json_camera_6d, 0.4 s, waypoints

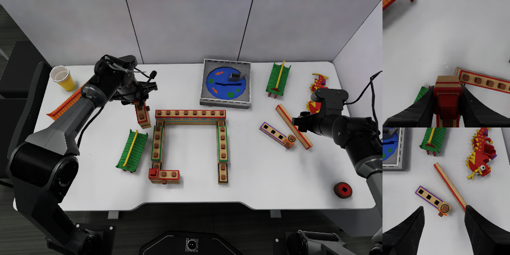R 345 -20 718, 7 -12 99, 99 8 -6, 51. L -169 -91 787, 2 19 98, 97 -24 2, 31. Camera 852, -2 -42 -91
{"right": {"position": [0.345, -0.020, 0.718], "rotation": [0.076, -0.989, -0.128, 0.995, 0.084, -0.056], "gripper": 0.051}, "left": {"position": [-0.169, -0.091, 0.787], "rotation": [-0.243, -0.952, 0.186, 0.970, -0.243, 0.024], "gripper": 0.031}}

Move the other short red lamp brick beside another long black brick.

{"right": {"position": [0.345, -0.020, 0.718], "rotation": [0.076, -0.989, -0.128, 0.995, 0.084, -0.056], "gripper": 0.052}, "left": {"position": [-0.042, -0.041, 0.745], "rotation": [0.461, -0.879, 0.125, 0.875, 0.426, -0.230], "gripper": 0.000}}
